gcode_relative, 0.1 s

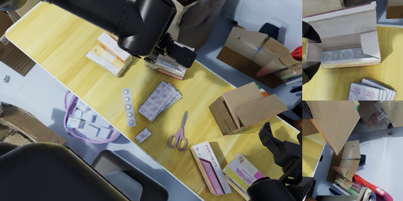R 477 -326 135, 77 24 -59, 29 -96 0, 94. L 497 144 95, 27 12 -95, -96 -3 -28, 36. Camera 177 -41 756, 23 15 -96, 54 -84 0

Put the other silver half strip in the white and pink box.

T2 G91 G1 X-19.0 Y4.5 Z3.2 A-2.1 B2.2 C-5.2 S42.3
